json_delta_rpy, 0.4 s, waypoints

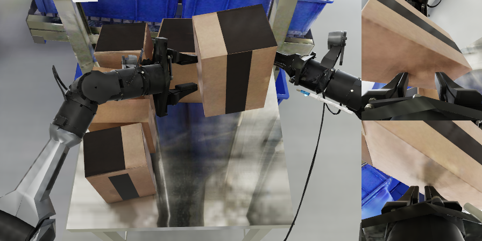R 433 -177 337, 59 81 -7, -42 38 82, 9. L 397 -5 329, 44 -81 -39, -62 4 -78, 46. Camera -33 -7 881, 50 4 -87, 1 -100 -3

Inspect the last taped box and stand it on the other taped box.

{"right": {"position": {"x": -18.4, "y": 57.2, "z": 75.3}, "rotation": {"roll": 10.8, "pitch": 1.5, "yaw": 7.4}, "grip": 0.13}, "left": {"position": {"x": -37.5, "y": 23.2, "z": 70.0}, "rotation": {"roll": -9.2, "pitch": -0.3, "yaw": -5.4}, "grip": 0.59}}
